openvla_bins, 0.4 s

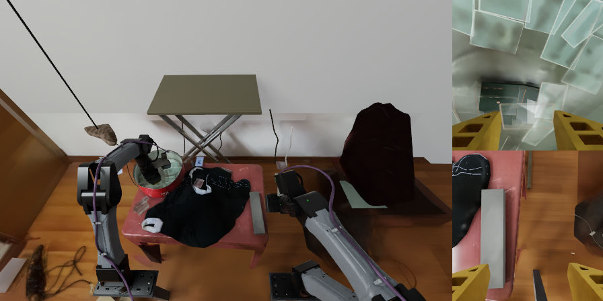R 201 195 729, 0 21 98, 100 -4 1, 61. L -351 136 947, 7 64 76, 59 59 -55, 39. Camera 830, -2 -66 -75

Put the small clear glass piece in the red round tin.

128 127 128 128 127 128 170 128 129 129 128 128 128 94
